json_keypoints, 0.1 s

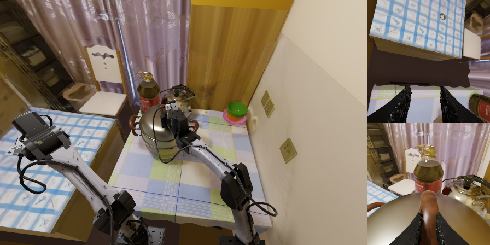R 491 186 333, 86 49 -9, 49 -87 -4, 14. L 176 534 372, 33 58 -75, 89 7 45, 37. Camera -99 53 870, 69 4 -72, 9 -100 3
{"right": {"points": [387.6, 126.8, 344.5, 482.9, 200.8, 334.0, 499.6, 171.5, 332.9]}, "left": {"points": [136.2, 465.4, 462.1, 201.4, 536.6, 385.2, 150.6, 532.3, 359.5]}}

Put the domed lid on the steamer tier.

{"right": {"points": [387.3, 126.8, 344.7, 486.0, 194.9, 333.9, 495.9, 177.5, 333.2]}, "left": {"points": [136.3, 465.5, 462.0, 201.6, 536.7, 385.2, 150.4, 532.4, 359.3]}}
